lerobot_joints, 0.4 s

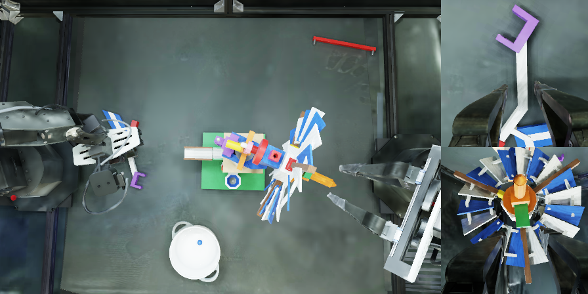R joints 26 -35 27 141 -69 57, -12 -160 325, 31 68 -67, -91 42 1, 32. L joints 23 -10 56 -23 44 110, 38 241 23, -24 -13 -96, -32 95 -5, 28. Camera 2 -4 694, 9 2 -100, 1 -100 -2
{"right_j1.pos": 26.5, "right_j2.pos": -35.1, "right_j3.pos": 26.9, "right_j4.pos": 141.4, "right_j5.pos": -69.0, "right_j6.pos": 57.4, "right_grip.pos": 54, "left_j1.pos": 22.6, "left_j2.pos": -10.0, "left_j3.pos": 56.0, "left_j4.pos": -23.1, "left_j5.pos": 43.8, "left_j6.pos": 110.1, "left_grip.pos": 46}

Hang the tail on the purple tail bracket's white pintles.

{"right_j1.pos": 26.5, "right_j2.pos": -35.1, "right_j3.pos": 26.9, "right_j4.pos": 141.4, "right_j5.pos": -69.0, "right_j6.pos": 57.4, "right_grip.pos": 54, "left_j1.pos": 22.0, "left_j2.pos": -8.2, "left_j3.pos": 56.8, "left_j4.pos": -24.4, "left_j5.pos": 41.3, "left_j6.pos": 111.3, "left_grip.pos": 46}
